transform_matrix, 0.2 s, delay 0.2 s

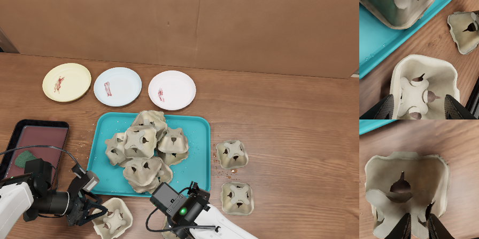R 133 -72 61, 1 0 -100, -29 -96 0, 17. L 165 177 81, 10 -74 -67, -61 -57 55, 45. Camera 51 -42 847, 47 2 -88, 7 -100 2
right matrix: 0.956 -0.292 0.013 0.133 -0.292 -0.956 0.000 -0.072 0.012 -0.004 -1.000 0.061; gripper: 0.017
left matrix: 0.786 -0.611 0.097 0.165 -0.355 -0.574 -0.738 0.177 0.507 0.545 -0.668 0.081; gripper: 0.045

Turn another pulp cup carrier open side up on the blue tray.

right matrix: 0.984 -0.176 0.018 0.171 -0.176 -0.984 0.010 -0.123 0.016 -0.013 -1.000 0.082; gripper: 0.086
left matrix: 0.786 -0.611 0.097 0.165 -0.355 -0.574 -0.738 0.177 0.506 0.546 -0.668 0.080; gripper: 0.046
